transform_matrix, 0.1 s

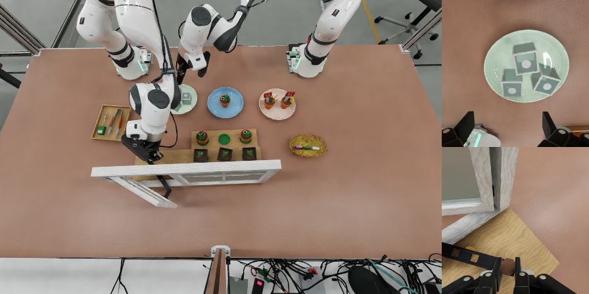R 591 -317 130, 32 -41 -86, -60 -79 15, 20. L 183 -192 174, -6 -41 -91, 99 -16 1, 86. Camera 823 26 935, -33 -2 -94, 0 100 -2
right matrix: 0.735 -0.600 0.316 0.591 -0.467 -0.785 -0.407 -0.317 0.492 0.152 -0.857 0.130; gripper: 0.020
left matrix: 0.150 0.987 -0.056 0.183 0.896 -0.160 -0.413 -0.192 -0.417 0.012 -0.909 0.174; gripper: 0.086

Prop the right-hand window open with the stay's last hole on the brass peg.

right matrix: 0.657 -0.680 0.325 0.607 -0.514 -0.720 -0.466 -0.310 0.551 0.139 -0.823 0.134; gripper: 0.006
left matrix: 0.151 0.987 -0.057 0.184 0.897 -0.161 -0.412 -0.192 -0.416 0.011 -0.909 0.174
